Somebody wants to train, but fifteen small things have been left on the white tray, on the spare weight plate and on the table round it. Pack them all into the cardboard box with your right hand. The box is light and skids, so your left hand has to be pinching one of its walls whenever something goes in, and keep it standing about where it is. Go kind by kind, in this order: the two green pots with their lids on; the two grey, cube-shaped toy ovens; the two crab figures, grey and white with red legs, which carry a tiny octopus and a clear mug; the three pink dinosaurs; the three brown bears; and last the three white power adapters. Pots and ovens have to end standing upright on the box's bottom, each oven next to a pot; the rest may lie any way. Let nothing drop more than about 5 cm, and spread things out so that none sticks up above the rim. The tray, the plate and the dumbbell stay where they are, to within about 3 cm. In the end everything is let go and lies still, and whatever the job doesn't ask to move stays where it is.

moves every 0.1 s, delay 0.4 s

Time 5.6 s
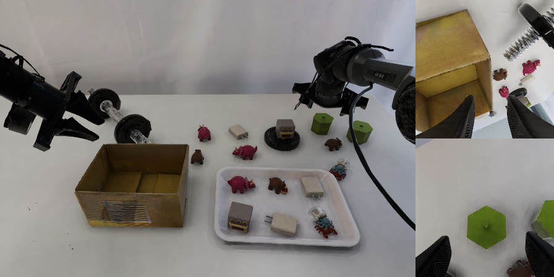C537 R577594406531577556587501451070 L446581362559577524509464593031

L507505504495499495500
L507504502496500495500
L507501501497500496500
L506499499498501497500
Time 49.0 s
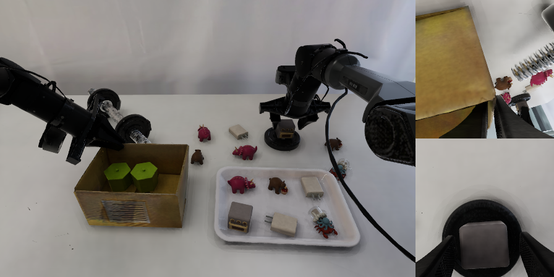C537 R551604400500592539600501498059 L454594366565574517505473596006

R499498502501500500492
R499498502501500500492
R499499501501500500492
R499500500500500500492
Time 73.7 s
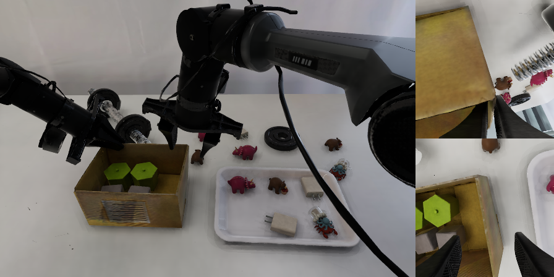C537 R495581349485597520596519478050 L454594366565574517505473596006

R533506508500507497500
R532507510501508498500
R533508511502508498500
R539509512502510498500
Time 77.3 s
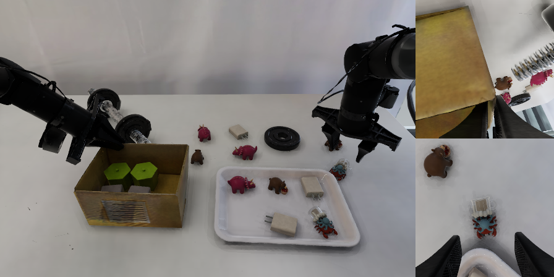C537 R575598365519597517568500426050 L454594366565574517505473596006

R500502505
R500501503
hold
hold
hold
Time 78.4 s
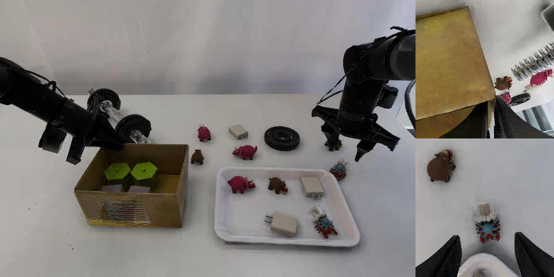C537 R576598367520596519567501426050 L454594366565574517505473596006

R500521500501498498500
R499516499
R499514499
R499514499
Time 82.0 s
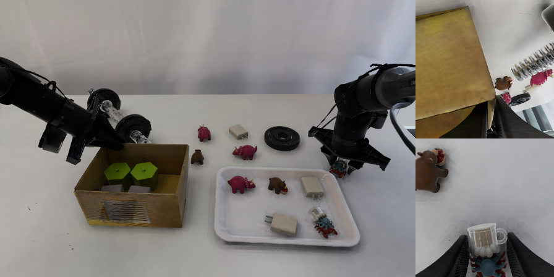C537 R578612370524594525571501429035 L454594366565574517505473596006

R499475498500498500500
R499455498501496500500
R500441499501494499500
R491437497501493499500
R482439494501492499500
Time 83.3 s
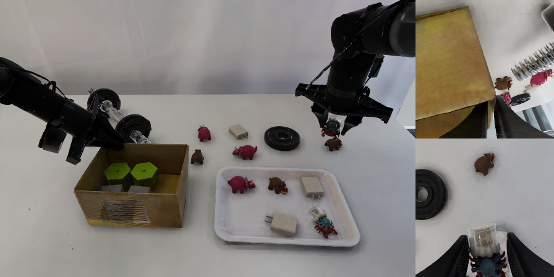C537 R561583367519593532582503443035 L454594366565574517505473596006

R472503491500497498500
R464503490500496498500
R474503492500497498500
R473502493501497498500
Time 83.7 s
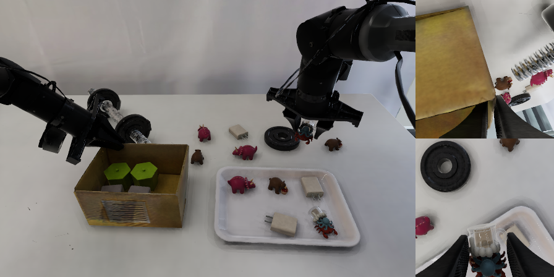C537 R549583364518593534585503447035 L454594366565574517505473596006

R470503494501497498500
R464503493501497498500
R474504495
R473505494500497498500
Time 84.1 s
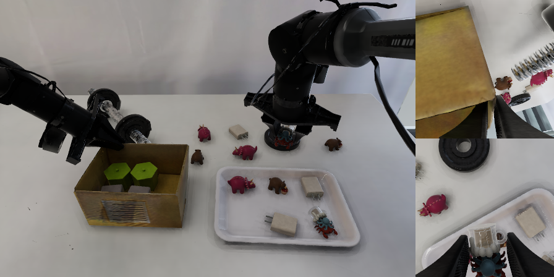C537 R538583361516592535588503452035 L454594366565574517505473596006

R470504494501497498500
R464504493501496498500
R474504495
R473505495500498498500
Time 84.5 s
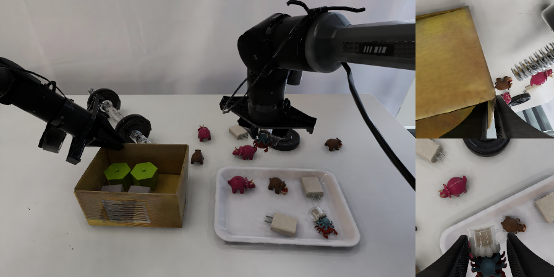C537 R528582359515592537589503455035 L454594366565574517505473596006

R471505495500498498500
R464504494501497498500
R474504495501497498500
R473504494501497498500
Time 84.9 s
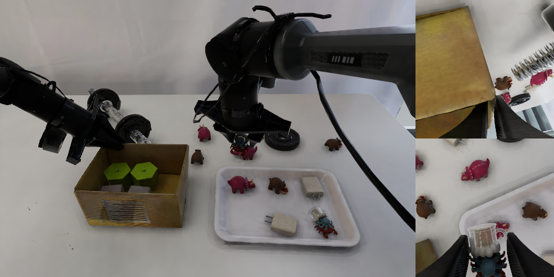C537 R516582356513591539592504461035 L454594366565574517505473596006

R470504495501497498500
R464504494502497498500
R475504496501498498500
R473504494503497499500
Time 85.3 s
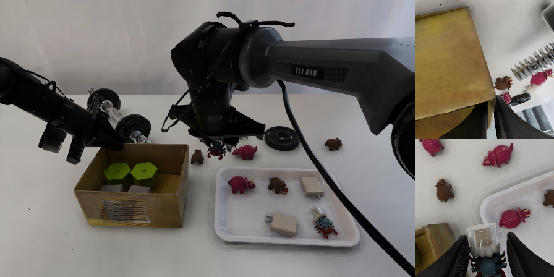C537 R504583354512591540594503465035 L454594366565574517505473596006

R470504495504497500500
R464504495505496501500
R474504496504498501500
R473508495503497501500
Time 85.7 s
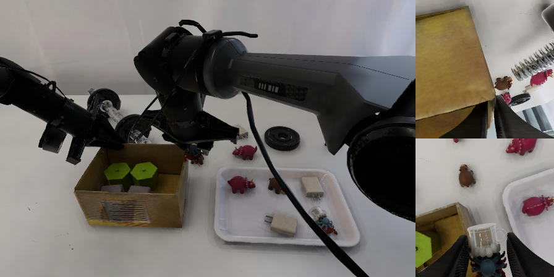C537 R493583351510590542595504470035 L454594366565574517505473596006

R469511495504497501500
R466513496504497501500
R479524498501498498500
R493531500498499495500
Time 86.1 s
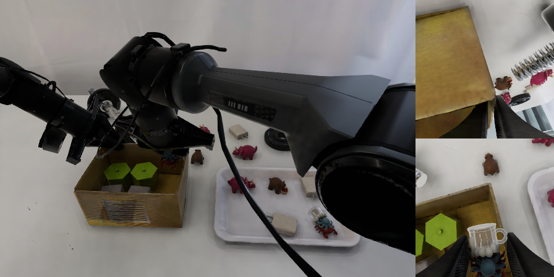C537 R484583349506589546596507474035 L454594366565574517505473596006

R503533503497500494500
R507530504497501494500
R506520504498501496500
R505516504
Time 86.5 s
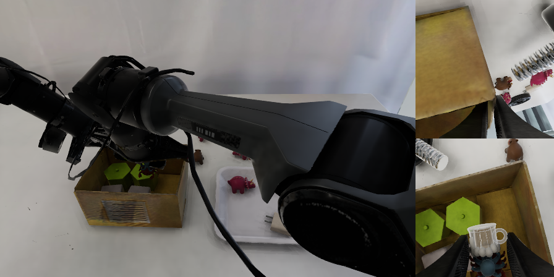C537 R474589346504588547597507477035 L454594366565574517505473596006

R504514505
R503515505
R504516505
R503517505500500499500
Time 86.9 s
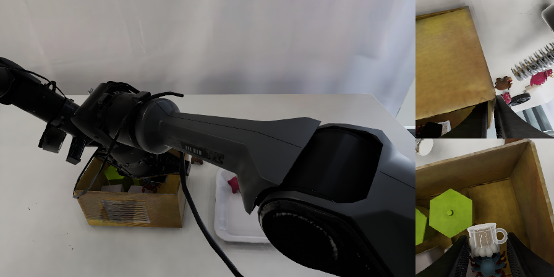C537 R475596346508589544597503477035 L454594366565574517505473596006

R503517505
R503516505
R503514505
R504511505500501499514
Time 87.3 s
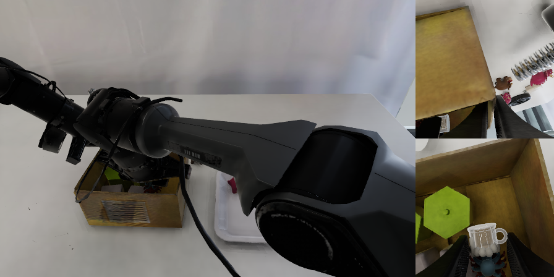C537 R475599346509590544597502478035 L454594366565574517505473596006

R504510505500501499509
R504509505
R504507505
R503506504
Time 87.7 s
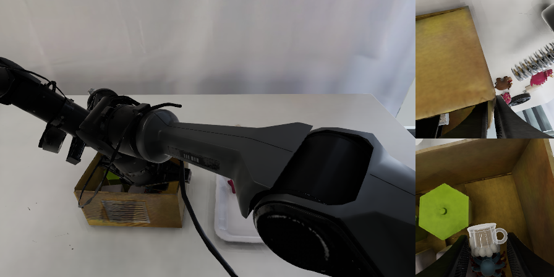C537 R475601346508590544598502478040 L454594366565574517505473596006

R503505504
R502504503
R501503501
hold
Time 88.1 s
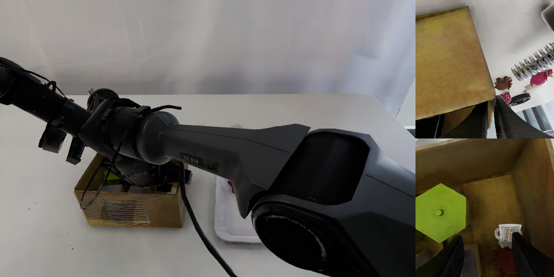C537 R475602346509590543597501478045 L454594366565574517505473596006

hold
hold
hold
R499487500
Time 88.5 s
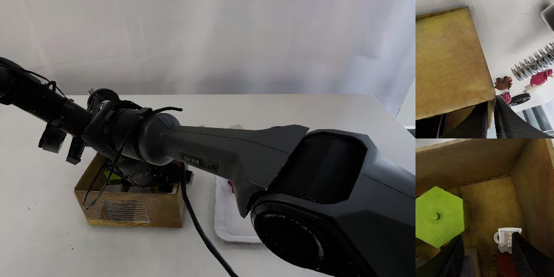C537 R476603347509590543597501477045 L454594366565574517505473596006

R499474500502500501500
R495454501505500505500
R492438501508500508500
R506443497505497505500
R523457493500495500500
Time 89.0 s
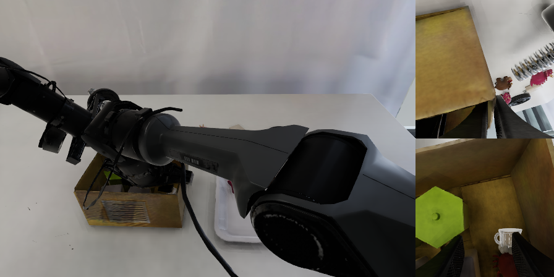C537 R475602348509589544597502477045 L454594366565574517505473596006

R532474490496494495500
R539489490493493494500
R542495488492493495500
R543497487492492496500
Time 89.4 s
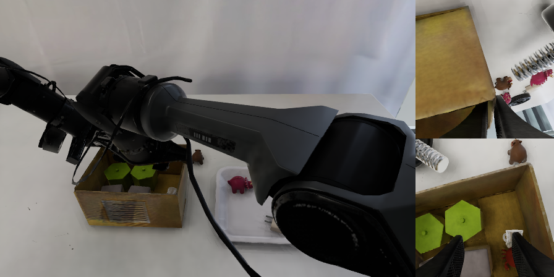C537 R476585348503587549597509479045 L454594366565574517505473596006

R526495492496494499500
R525494493498494500500
R529495491498493501500
R537496490498492501500
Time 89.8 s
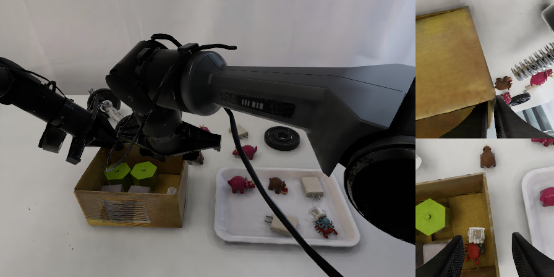C537 R489584345507590543599500485045 L454594366565574517505473596006

R525495493498494502500
R525495494499494502500
R528495492499493502500
R536496490498492502500
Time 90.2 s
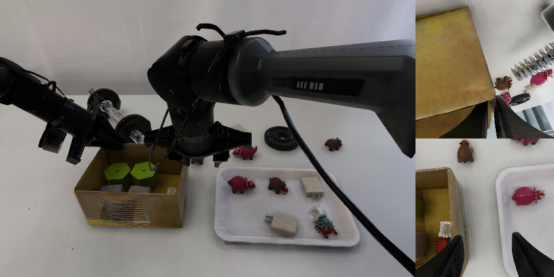C537 R500583342506591540600498491045 L454594366565574517505473596006

R525495493499494502500
R525495493499494502500
R528496492499493502500
R536496491498492501500
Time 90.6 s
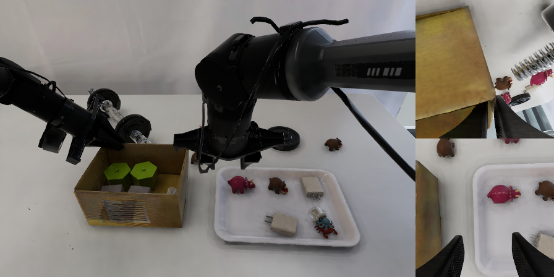C537 R511583340503592538600498498045 L454594366565574517505473596006

R525496494499494501500
R525496493499493502500
R528496492499493502500
R536496491499492502500
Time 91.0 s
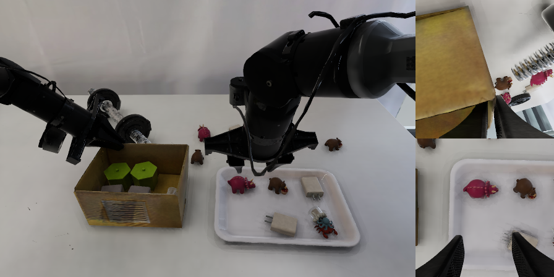C537 R522583338501593536600498504045 L454594366565574517505473596006

R524496494499494501500
R524499494499493501500
R528501493499492501500
R536503491498490501500
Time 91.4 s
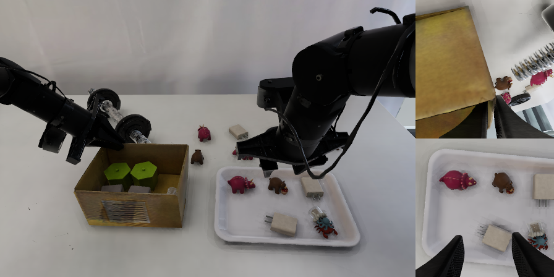C537 R533583335498594534599498511045 L454594366565574517505473596006

R532511492498490502504
R525517494498490502500
R517519496499491502500
R513516498500492502500
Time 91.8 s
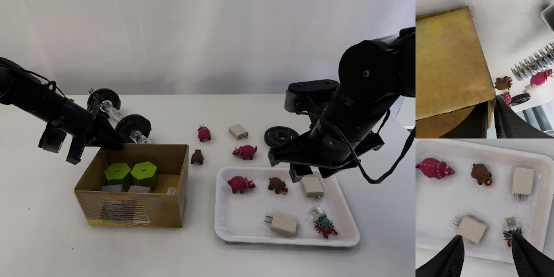C537 R546584333496595531598498519045 L454594366565574517505473596006

R508512500500494501500
R503512501500496501500
R499512501500497501500
R497511501500497502500
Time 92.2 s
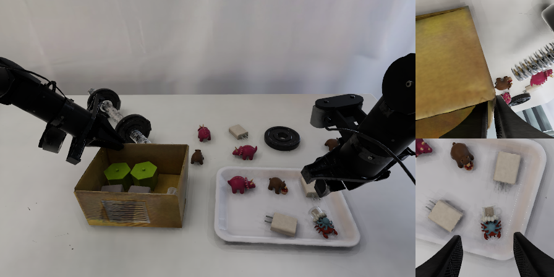C537 R554589331493596528596499528048 L454594366565574517505473596006

R497510501
R498509502499498502500
R498509502
R498510501499499501500
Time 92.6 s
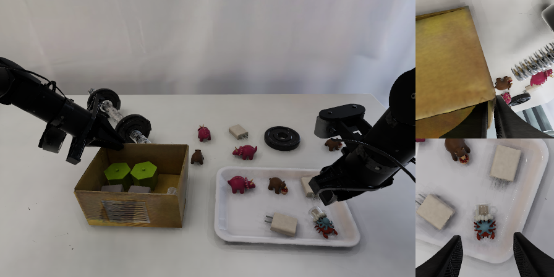C537 R556593330492596527595499533048 L454594366565574517505473596006

R497507501
R497504501
R497502501
R497501501
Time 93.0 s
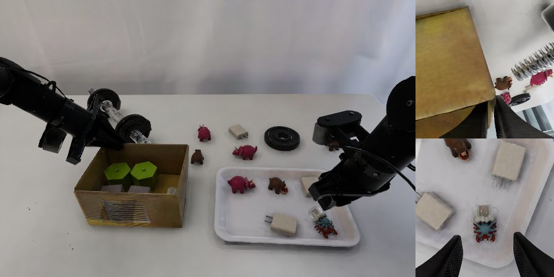C537 R556596330491596526594500535048 L454594366565574517505473596006

R497501501
R497501500
hold
hold
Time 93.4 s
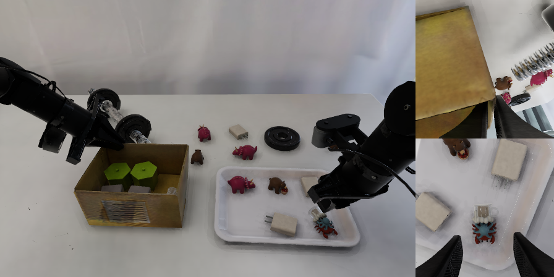C537 R556597331491596526594500535048 L454594366565574517505473596006

hold
hold
R499510502
R498519503
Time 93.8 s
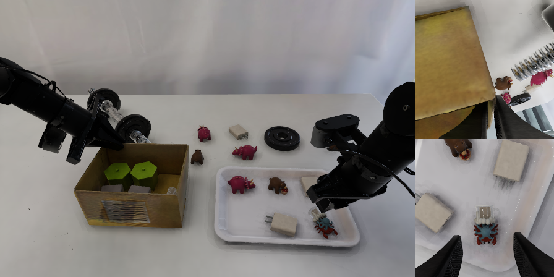C537 R555597331490596526594501535048 L454594366565574517505473596006

R498527504
R497528505
R497524505
R497520505
R498516504
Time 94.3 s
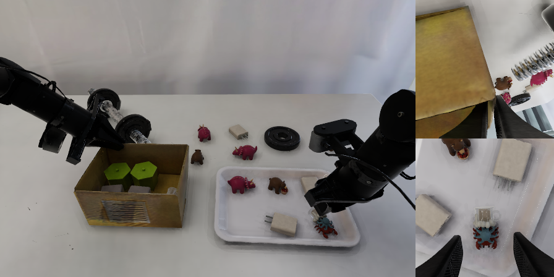C537 R555601331490596526594501534048 L454594366565574517505473596006

R498513503
R499510502
R499509502
R499505501
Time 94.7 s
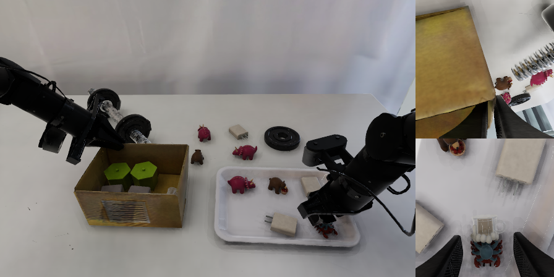C537 R554610332490596525594501534048 L454594366565574517505473596006

R499502500
R499500500500499500495
R500500500500499500495
R500500500500499500492
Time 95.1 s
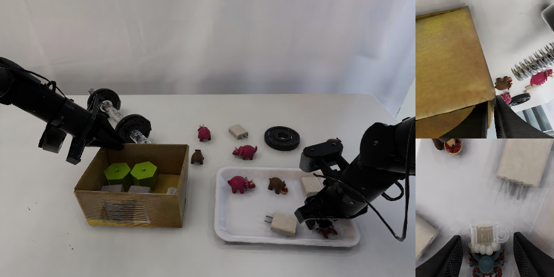C537 R554613333490596526594501534048 L454594366565574517505473596006

R500500500500500500492
R500500500500500500492
R500500500500500500492
R500500500500500500492
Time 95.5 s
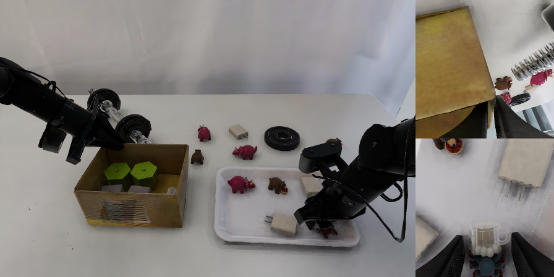C537 R554614333490596526594501535042 L454594366565574517505473596006

R500500500500500500495
R500500500500500500495
R500496500500500500506
R500491499
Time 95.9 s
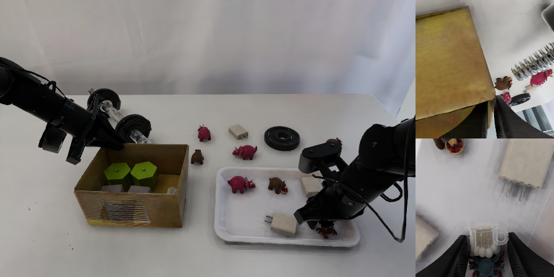C537 R554614333490596526594501535037 L454594366565574517505473596006

R500492499
R499493499
R500494500
R500495500
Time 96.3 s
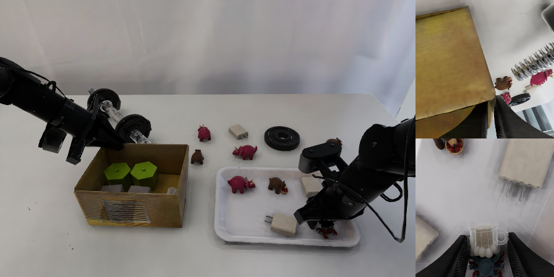C537 R554613333490596526594501535037 L454594366565574517505473596006

R500495500
R499495501
R500496501
R500497501
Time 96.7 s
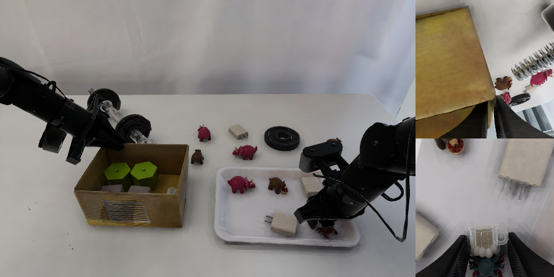C537 R554613333489596526594501535037 L454594366565574517505473596006

R500498501
R500499501
hold
hold
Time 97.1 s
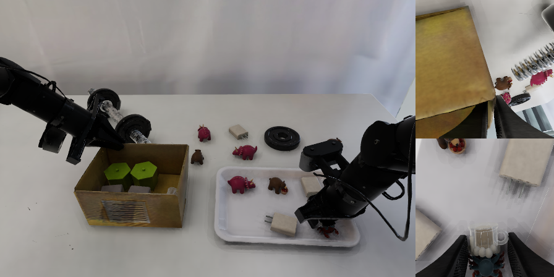C537 R554612333490596525594501535037 L454594366565574517505473596006

hold
R499487498
R499473496
R490456498501502500500
R482446499500503500500
R469446503500505501500
R461450506500506501500
